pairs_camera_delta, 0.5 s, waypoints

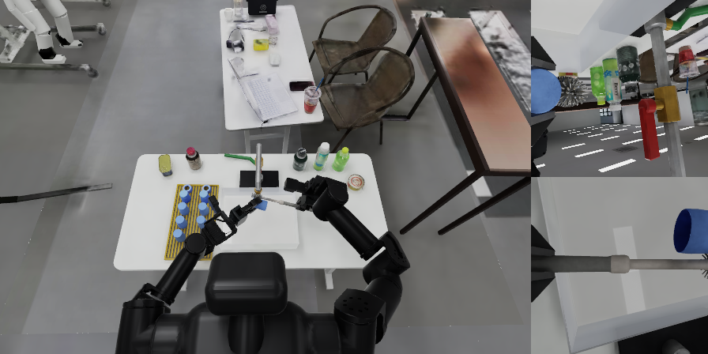R 145 122 1225, -32 42 85, 16 -86 49, 15. L -35 108 1201, 76 -49 42, 18 -46 -87, 39. Camera 1252, 1 -49 -87

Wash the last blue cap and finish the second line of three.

R: position x=+32 y=+10 z=+2 rotation rx=+0.0 ry=-0.6 rz=-0.3 grip=-15 | L: position x=+1 y=+1 z=+0 rotation rx=+0.0 ry=+0.1 rz=+0.1 grip=-17
